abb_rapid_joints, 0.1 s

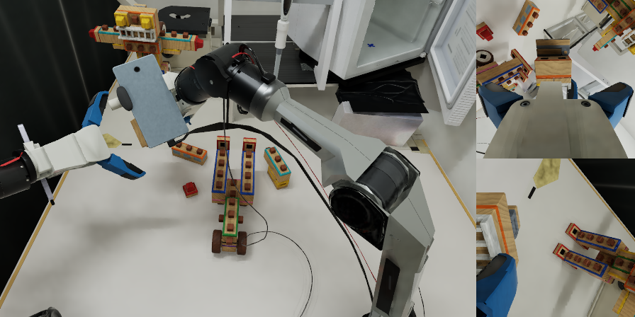R joints 44 108 -109 -1 49 59, 410 109 225, 46 48 -75, 64 40 65, 28. L joints 24 69 -36 -80 59 114, 354 172 222, 72 -62 -31, 63 41 66, 90. Camera -136 -16 705, 66 -5 -75, -3 -100 5
T_ROB_R: MoveAbsJ [44.3,108.0,-108.9,-1.5,48.7,59.3], vmax, fine, tool0;
T_ROB_R: g_MoveTo 28.5;
T_ROB_L: MoveAbsJ [23.7,69.3,-36.3,-80.4,58.6,113.8], vmax, fine, tool0;
T_ROB_L: g_MoveTo 90.2;

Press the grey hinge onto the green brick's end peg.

T_ROB_R: MoveAbsJ [44.3,107.8,-108.8,-1.4,48.6,59.3], vmax, fine, tool0;
T_ROB_R: g_MoveTo 0.0;
T_ROB_L: g_MoveTo 90.9;
